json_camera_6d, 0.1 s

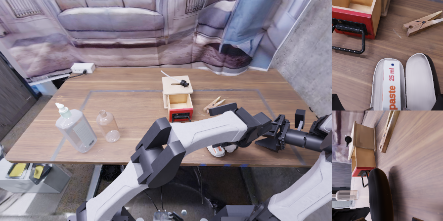R 368 113 632, -67 -17 72, 49 63 60, 74. L 209 120 640, -13 -1 99, 96 -24 12, 46. Camera 618, -1 -69 -72
{"right": {"position": [0.368, 0.113, 0.632], "rotation": [0.561, -0.755, 0.340, 0.488, 0.633, 0.601], "gripper": 0.074}, "left": {"position": [0.209, 0.120, 0.640], "rotation": [-0.234, -0.971, -0.038, 0.964, -0.237, 0.120], "gripper": 0.046}}

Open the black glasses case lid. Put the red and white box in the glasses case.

{"right": {"position": [0.368, 0.113, 0.632], "rotation": [0.561, -0.755, 0.340, 0.488, 0.633, 0.601], "gripper": 0.074}, "left": {"position": [0.210, 0.110, 0.633], "rotation": [-0.248, -0.967, -0.057, 0.962, -0.253, 0.103], "gripper": 0.046}}
